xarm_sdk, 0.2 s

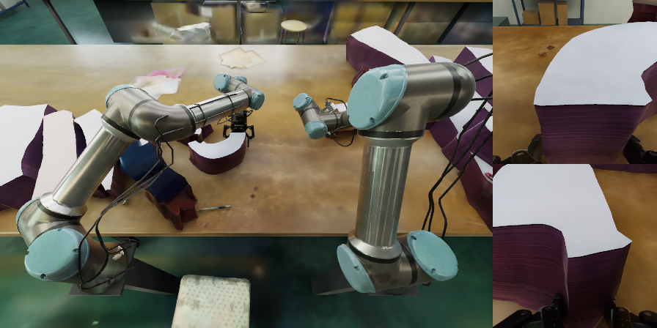R 614 -442 25, 12 -69 -72, -98 -18 0, 48. L 521 32 21, -75 2 -67, 3 100 -1, 88. Camera -112 -2 762, 58 0 -81, 0 -100 0
right.set_servo_cartesian([614.1, -441.6, 25.2, 179.8, -44.3, -79.4])
right.set_gripper_position(465)
left.set_servo_cartesian([521.2, 32.0, 21.1, -179.5, -48.2, 178.1])
left.set_gripper_position(850)

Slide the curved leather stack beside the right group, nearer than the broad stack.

right.set_servo_cartesian([628.7, -461.8, 26.2, 179.8, -44.3, -82.0])
right.set_gripper_position(76)
left.set_servo_cartesian([520.4, 32.1, 21.1, -179.7, -48.3, 178.2])
left.set_gripper_position(811)
